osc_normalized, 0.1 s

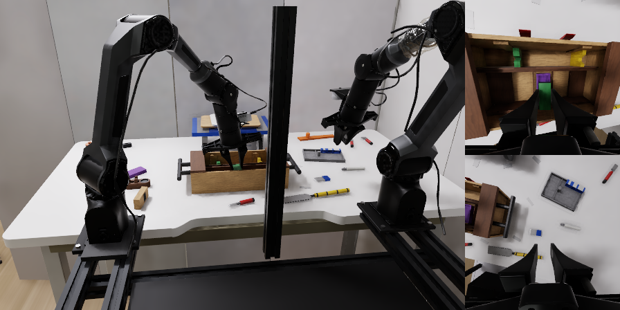R 229 -270 132, 32 8 -94, 26 -97 0, 22. L 256 17 61, 16 -19 -97, 3 -98 19, 21. Camera -617 126 475, 91 -10 -40, -11 -99 0

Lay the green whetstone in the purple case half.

[0.000, 0.000, 0.000, 0.000, 0.000, 0.000, 0.55, 0.003, 0.000, -0.018, 0.000, 0.000, 0.000, 1.00]
